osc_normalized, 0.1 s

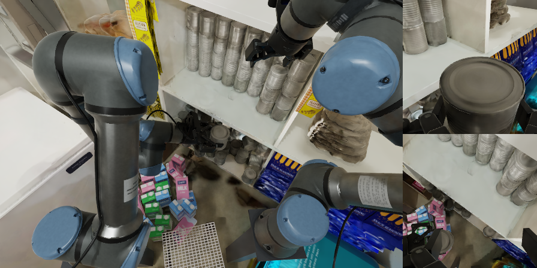R 371 -239 423, 47 -2 -88, 0 -100 3, 88. L 352 -138 86, 14 -91 -39, -99 -15 -1, 75. Camera -104 -16 767, 57 -6 -82, -5 -100 4

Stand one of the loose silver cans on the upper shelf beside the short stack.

[0.000, 0.000, 0.000, 0.000, 0.000, 0.000, -1.00, 0.180, -0.078, -0.025, 0.000, 0.000, 0.000, 0.08]
